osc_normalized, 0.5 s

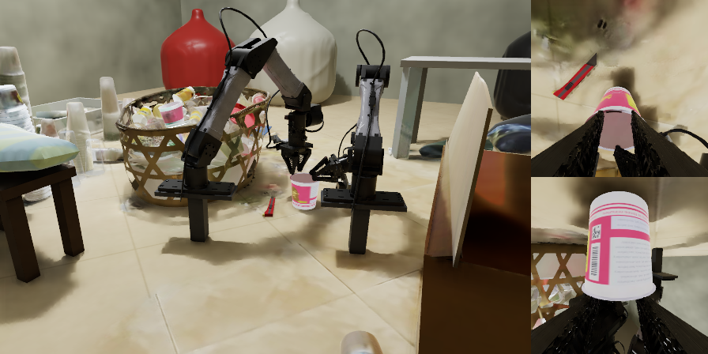R 279 -96 111, -16 92 -34, -99 -17 1, 49. L 306 -32 116, 0 0 -100, 76 -65 0, 38. Camera -921 -89 548, 93 12 -35, 13 -99 1

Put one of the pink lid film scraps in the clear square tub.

[0.000, 0.000, 0.005, 0.000, 0.000, 0.000, -0.04, -0.015, 0.010, -0.044, 0.020, 0.027, 0.000, 0.29]
